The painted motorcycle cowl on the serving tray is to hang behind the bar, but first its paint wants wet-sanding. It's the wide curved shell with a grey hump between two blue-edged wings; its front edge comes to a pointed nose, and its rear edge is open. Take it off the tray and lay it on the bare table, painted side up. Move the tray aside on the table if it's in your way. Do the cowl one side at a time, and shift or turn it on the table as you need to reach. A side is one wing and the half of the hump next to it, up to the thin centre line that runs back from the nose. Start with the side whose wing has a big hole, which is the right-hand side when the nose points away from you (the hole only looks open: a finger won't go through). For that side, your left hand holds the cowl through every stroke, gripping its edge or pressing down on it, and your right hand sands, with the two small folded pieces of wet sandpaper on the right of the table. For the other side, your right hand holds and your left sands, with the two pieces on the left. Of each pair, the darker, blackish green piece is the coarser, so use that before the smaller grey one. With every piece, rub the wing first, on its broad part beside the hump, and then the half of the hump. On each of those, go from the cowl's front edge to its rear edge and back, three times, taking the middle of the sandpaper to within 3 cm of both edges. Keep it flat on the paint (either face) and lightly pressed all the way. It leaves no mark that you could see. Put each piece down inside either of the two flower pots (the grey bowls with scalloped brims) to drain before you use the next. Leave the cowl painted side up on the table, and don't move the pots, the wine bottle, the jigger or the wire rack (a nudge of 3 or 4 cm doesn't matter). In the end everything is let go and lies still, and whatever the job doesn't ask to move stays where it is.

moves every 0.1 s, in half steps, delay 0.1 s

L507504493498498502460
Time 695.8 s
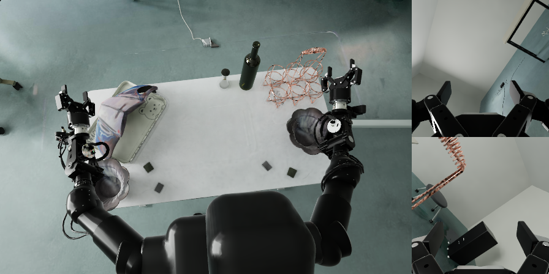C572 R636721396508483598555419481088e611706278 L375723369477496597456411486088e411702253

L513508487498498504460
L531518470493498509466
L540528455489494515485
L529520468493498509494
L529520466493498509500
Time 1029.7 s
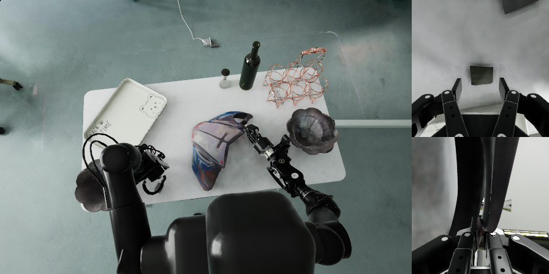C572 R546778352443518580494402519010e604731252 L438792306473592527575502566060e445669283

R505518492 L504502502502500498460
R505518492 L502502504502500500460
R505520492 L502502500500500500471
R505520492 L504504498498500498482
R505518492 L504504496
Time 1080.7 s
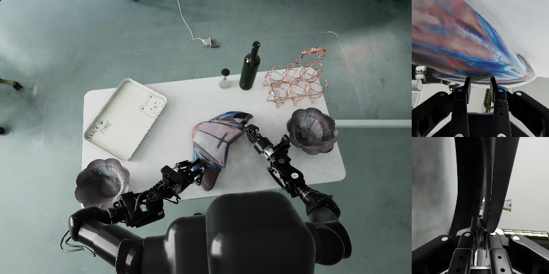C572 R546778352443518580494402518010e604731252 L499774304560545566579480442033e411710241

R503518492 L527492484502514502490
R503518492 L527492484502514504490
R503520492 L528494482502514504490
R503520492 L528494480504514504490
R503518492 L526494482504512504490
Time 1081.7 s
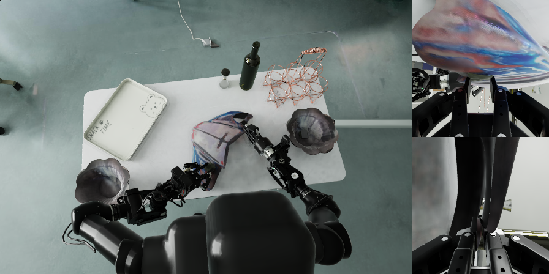C572 R546778352443518580494402518010e604731252 L507772299566548558569492428033e412710245

R503520492 L532496475502516504490e508496523
R503520492 L530496474504514504490
R503518492 L530496474504514504490
R503518492 L519496486502510502490
R503520492 L517498487505508508490
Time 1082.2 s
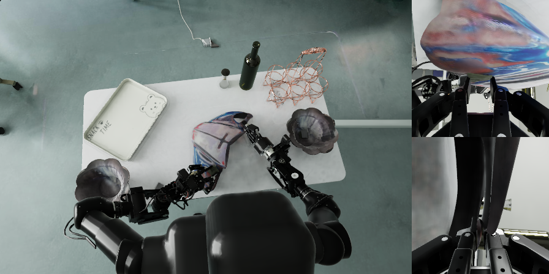C572 R546778352444519580494402518010e604731252 L512772295569550553562499421033e413709248

R503520492 L517500485511506513490
R503518492 L519500484511506513490
R503518492 L515500485503506506490
R503520492 L511502489
R503520492 L507502493
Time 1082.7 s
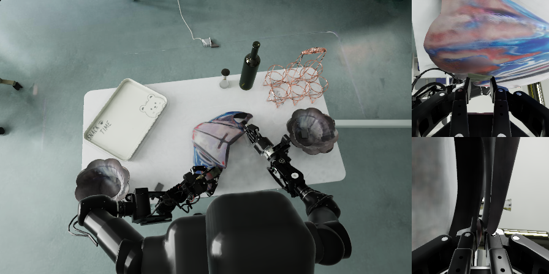C572 R546778352444518580494402518010e604731252 L514772294566552555559509420033e415711250

R503518492 L504502494
R503518492 L504502494
R503520492 L504502494
R503520492 L504502494
R503518492 L504502494
R503518492 L504502494
R503520492 L504502494
R503520492 L504502494
R503518492 L504502494
R503518492 L504502494
R503520492 L504502494
R503520492 L504502494
R503518492 L502502496500496500490
R503518492 L502500500502488500490
R503520492 L496502504500488496490
R503520492 L489502507495490492490
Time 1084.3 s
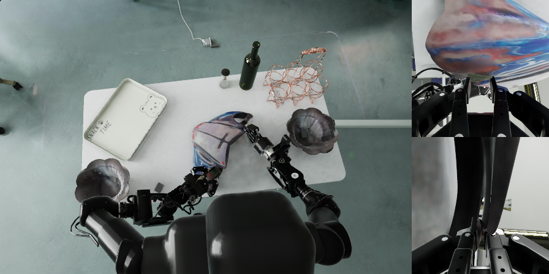C572 R546778352443518580494402518010e604731252 L514772294563551558563510423033e416712249

R503518492 L483502513495490492490
R503518492 L478502518497490494490
R503520492 L474504522497488494490
R503520492 L474504518497488494490
R503518492 L475504516496488496490
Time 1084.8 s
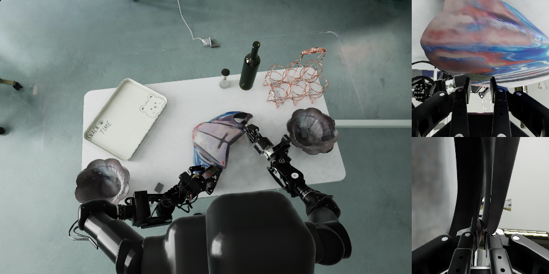C572 R546778352443518580494402518010e604731252 L511772296563549561569501428033e415712247

R503518492 L477504516496488496490
R503520492 L476504518496488496490e494506477
R503520492 L477504516497488494490e494508475
R503518492 L479506510497490494490
R503518492 L479506510497490494490
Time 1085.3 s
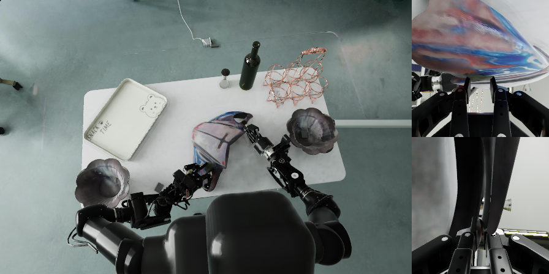C572 R546778352443518580494402518010e604731252 L507772300559548565576494435033e413713243

R503520492 L477506514498488496490
R503520492 L477506514498488496490
R503518492 L477506514498488496490
R503518492 L475508512498488496490
R503520492 L475508512496488496490e498508478
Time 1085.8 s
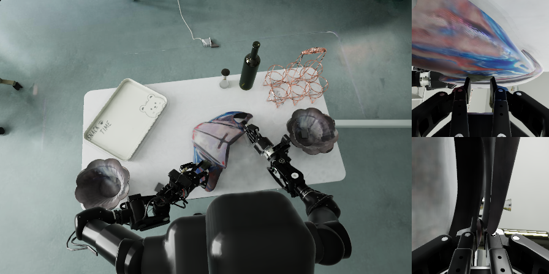C572 R546778352443518580494402518010e604731252 L503773302556546569581488442033e413714240

R503520492 L475508512496488496490e498508476
R503518492 L477508508497490494490
R503518492 L479508508497490494490
R503520492 L475510512498488496490
R503520492 L475510512498488496490
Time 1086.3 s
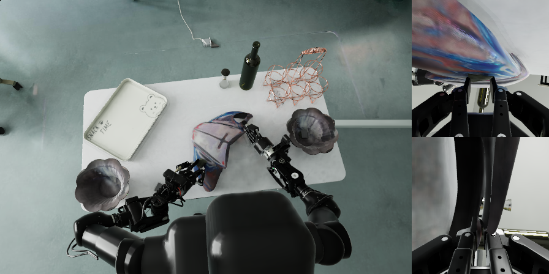C572 R546778352443518580494402518010e604731252 L498774305552545573585482450033e413715236

R503518492 L479510510497490494490
R503518492 L481508508497490494490
R503520492 L481508506498492498490
R503520492 L484506505497494494490
R503518492 L481506506495494488490
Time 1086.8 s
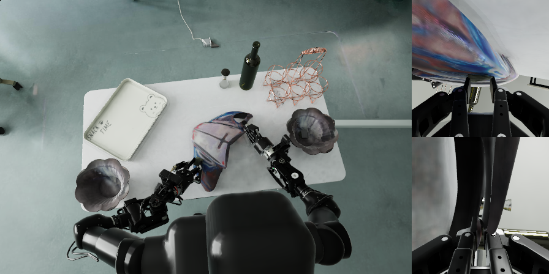C572 R546778352443518580494402518010e604731252 L494775306549543576587476457033e413716234

R503518492 L481506506495494490490
R503520492 L488506503
R503520492 L496504502
R503518492 L498504502
R503518492 L498504502
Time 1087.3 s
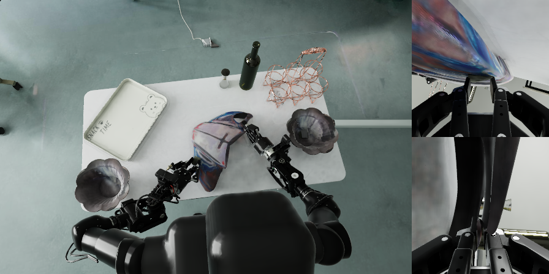C572 R546778352443518580494402518010e604731252 L492776307550542576587470460033e412715233

R503520492 L498504500
R503520492 L498502500
R503518492
R503518492
R503520492
R503520492
R503518492
R503518492
R503520492
R503520492
R503518492
R503518492 L500502500
R503520492
R503520492
R503518492
R503518492
R503520492
R503520492
R503518492
R503518492
R503520492
R503520492
R503518492
R503518492
R503520492
R503520492
R503518492 L506498497500506496490
R503518492 L510494495499510494490
R503520492 L517492491500512500490
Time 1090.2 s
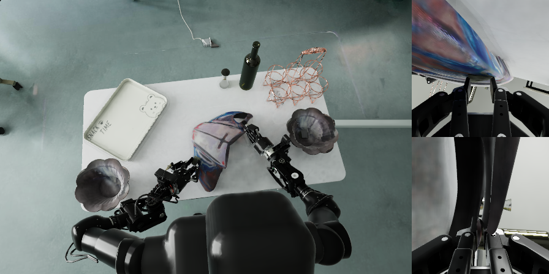C572 R546778352443518580494402518010e604731252 L492776307551542575586469459033e412715233

R503520492 L523490490504514504490
R503518492 L531488487504514504490
R503518492 L533486485504514504490
R503520492 L536486483502514504490
R503520492 L533488485502514504490
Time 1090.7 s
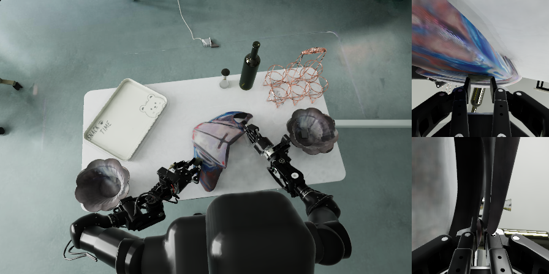C572 R546778352443518580494402518010e604731252 L495775306555544571584475452033e411713235

R503518492 L533488485504514502490
R503518492 L533488485504514502490
R503520492 L536488483504514502490
R503520492 L538488481502516502490
R503518492 L532490483502514502490
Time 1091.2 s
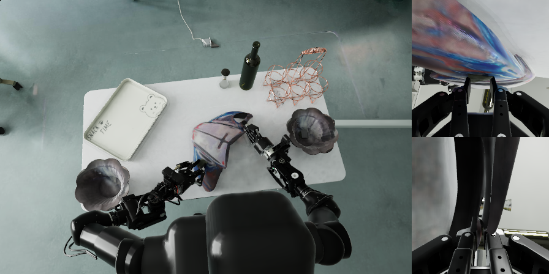C572 R546778352443518580494402518010e604731252 L499774304558545567580481444033e411713237

R503518492 L534490481502514502490
R503520492 L534490481502516502490
R503520492 L534490481502516502490
R503518492 L532492479504514502490
R503518492 L534492479504514502490
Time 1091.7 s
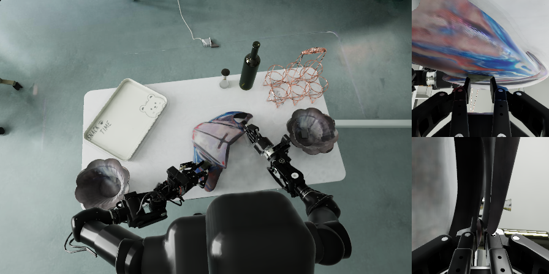C572 R546778352443518580494402518010e604731252 L504773301562547563575486436033e412712240

R503520492 L532492481504514504490e504496520
R503520492 L532494479504516504490
R503518492 L532494479502516504490
R503518492 L530494478502514502490
R503520492 L532494475504514504490
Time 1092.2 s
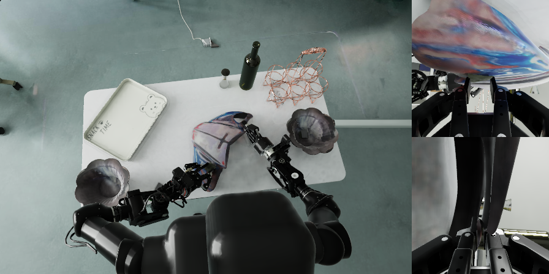C572 R546778352443518580494402518010e604731252 L508772299565548559570493429033e413712243

R503520492 L532496475504514504490
R503518492 L537496471502516502490
R501518492 L534496473502516502490
R501520492 L530496474500514502490
R501520490 L524496480503510506490
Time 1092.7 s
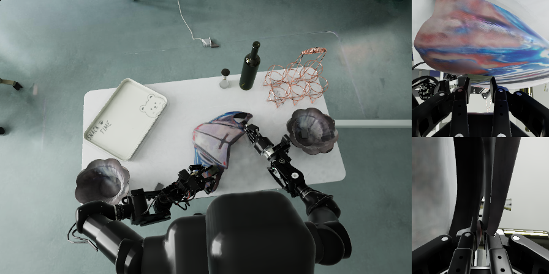C572 R546778353444518581494402518010e604731252 L512772296567550555564499423033e414712246

R501518490 L524498480509508513490
R501518492 L524498480509508513490e516504523
R501520492 L522500482504508504490e510500519
R501520490 L517500485500506500490
R501518490 L511500489
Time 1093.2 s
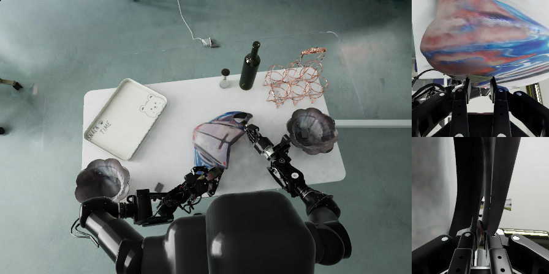C572 R546778353444518581494402518010e604731252 L514772294564552556561510421033e416712249

R501518492 L511500489
R501520492 L509500491
R501520490 L509500491
R501518490 L509500491
R501518492 L509500491
R501520492 L509500491
R501520490 L509500491
R501518490 L509500491
R501518492 L509500491
R501520492 L509500491
R501520490 L509500493
R501518490 L507500493
R501518492 L506498495497500494490e500502496
R501520492 L502498500493492487490e499508488
R501520490 L500498502491488487490e499508486
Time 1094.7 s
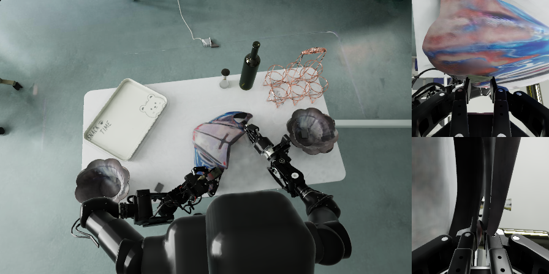C572 R546778353444519581494402518010e604731252 L515772294565552556562507422033e416713248

R501518490 L500498502497492494490e500504494
R501518492
R501520492
R501520490
R501518490
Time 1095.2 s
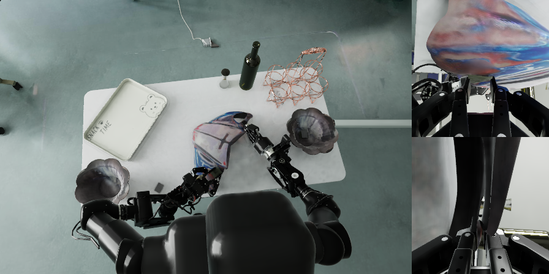C572 R546778353444519581494402518010e604731252 L515772294564551558566503425033e416714247

R501518492
R501520492
R501520490
R501518490
R501518492
R501520492
R501520490
R501518490
R501518492
R501520492 L506498497496504496490
R501520490 L511496493495508494490
R501518490 L515498491502510502490
R501518492 L519498488511508513490
R501520492 L519498488509506511490
R501520490 L517498487502506502490
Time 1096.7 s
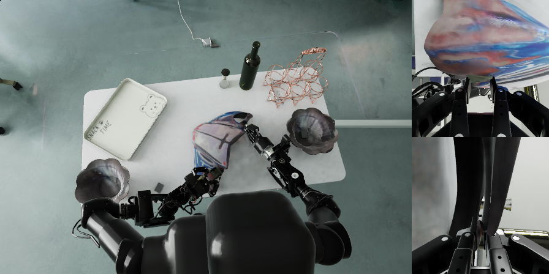C572 R546778353444519581494402518010e604731252 L515772294563552557563509423033e417714248

R501518490 L513500489
R501518490 L513500489
R501520492 L513500489
R501520492 L513500489
R501518490 L511500489
R501518490 L511500489
R501520490 L511500489
R501520490 L511500489
R501518490 L511500489
R501518490 L511500489
R501520490 L511500489
R501520490 L511500489
R501518490 L511500489
R501518490 L511500489
R501520490 L511502489
R501520490 L511502489
R501518490 L511502489
R501518490 L511502489
R501520490 L511502489
R501520490 L511502489
R501518490 L511502489
R501518490 L511502489
R501520490 L511502489
R501520490 L511502489
R501518490 L511502489
R501518490 L511502489
R501518490 L511502489
R501520490 L511502489
R501520490 L511502489
R501518490 L511502489
R501518490 L511504489
R501520490 L511504489
R501520490 L511504489
R501518490 L511504489
R501518490 L511504489
R501520490 L509504489
R501518490 L509504489
R501518490 L509504489
R501520490 L509504489
R501518490 L509504489
R501518490 L509504489
R501518490 L509504489
R501518490 L509504489
R501518490 L509504489
R501520490 L502502494498498500490
R501520490 L498502498500494500490
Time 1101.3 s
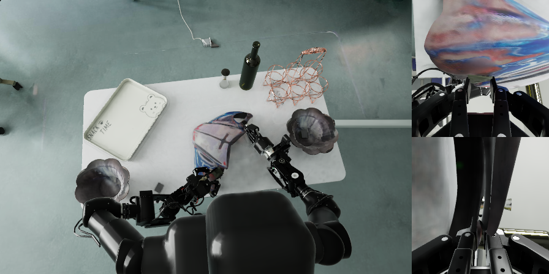C572 R546778353444519581494402518010e604731252 L516772294563552558563510423033e417714249

R501518490 L492502503498492496490
R501518490 L487502507495492492490
R501520490 L483504513495490492490
R501520490 L479504516497490492490
R501518490 L478502518497488494490
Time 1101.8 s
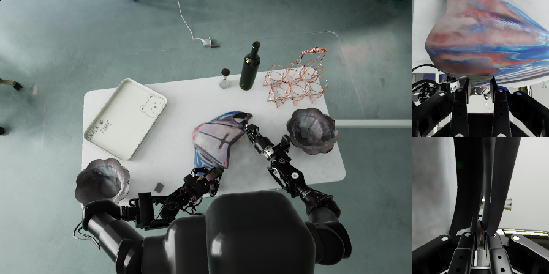C572 R546778353444519581494402518010e604731252 L514772294562550560568504427033e417715246

R501518490 L476504518497488494490e492504475
R501520490 L476504518497488494490e492506473
R501520490 L477504512496488496490
R501518490 L479504512497490494490
R501518490 L477506514497490494490
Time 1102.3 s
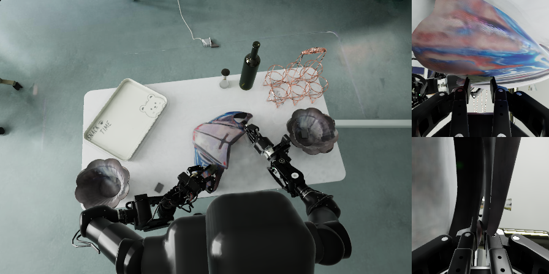C572 R546778353444519581494402518010e604731252 L510773298559548564575497433033e415716242

R501520490 L477506514497488494490
R501520490 L477506514497488494490
R501518490 L477506514498488496490
R501518490 L475508514498488498490e498508478
R501520490 L475508514498488496490e498508476
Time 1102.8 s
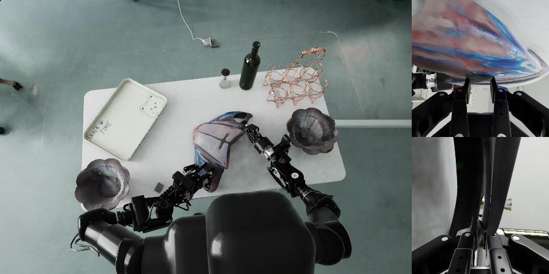C572 R546778353444519581494402518010e604731252 L506773300556546568580491441033e414716239

R501520490 L477508510496490496490
R501518490 L477510510496488496490
R501518490 L475510512498488496490
R501520490 L475510512498488496490
R501520490 L475510512496488496490
